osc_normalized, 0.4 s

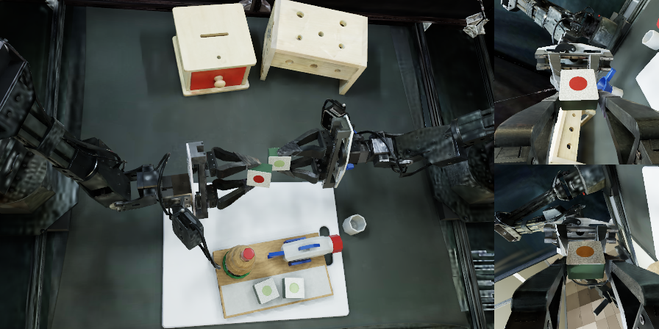R -10 5 178, -2 99 -10, -39 -10 -92, 36. L -34 60 181, 9 -100 4, -45 -7 -89, 36. Camera -252 200 863, 32 -18 -93, -6 -98 17

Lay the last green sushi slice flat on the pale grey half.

[0.005, -0.003, -0.004, 0.000, 0.000, 0.000, 0.20, -0.285, 0.073, 0.074, 0.147, 0.277, -0.025, 0.21]
